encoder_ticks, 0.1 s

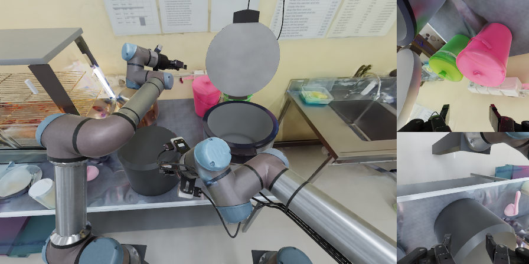R joints 127 -113 121 -130 -80 41, 248 100 341, 31 44 -84, -6 89 45, 54. L joints 79 -54 57 -146 -124 -2, 856 125 453, 54 -69 -49, 57 72 -38, 60. Camera -85 -9 916, 69 3 -72, 4 -100 0
3493,762,3429,572,1139,2515,54,2946,1430,2699,388,632,2022,60

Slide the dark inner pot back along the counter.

3493,762,3429,572,1139,2515,55,2984,1372,2780,580,683,2057,60
